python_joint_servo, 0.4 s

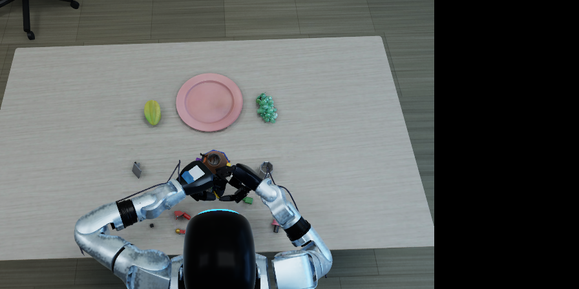R joints -26 -36 22 -25 3 21 19, 216 2 183, -50 86 -10, 85 51 17, 25, tips -52 67 119, -50 98 126, -62 41 42. L joints -58 66 -63 -31 3 9 9, 213 8 187, -19 -44 -88, 43 -84 32, 7, tips 4 82 128, 4 92 126, 45 43 58. Camera -10 0 1082, 38 0 -92, -4 -100 -1
right.servo_j([-0.454, -0.627, 0.390, -0.431, 0.057, 0.367, 0.330])
right.gripper.move(0.025)
right.move_thumb(-0.052, 0.067, 0.119)
right.move_index(-0.050, 0.098, 0.126)
right.move_middle(-0.062, 0.041, 0.042)
left.servo_j([-1.021, 1.157, -1.097, -0.544, 0.058, 0.152, 0.161])
left.gripper.move(0.007)
left.move_thumb(0.004, 0.082, 0.128)
left.move_index(0.004, 0.092, 0.126)
left.move_middle(0.045, 0.043, 0.058)

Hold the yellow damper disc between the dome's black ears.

right.servo_j([-0.456, -0.626, 0.389, -0.429, 0.057, 0.368, 0.337])
right.gripper.move(0.040)
right.move_thumb(-0.052, 0.064, 0.119)
right.move_index(-0.050, 0.100, 0.127)
left.servo_j([-1.022, 1.156, -1.101, -0.544, 0.054, 0.159, 0.160])
left.gripper.move(0.000)
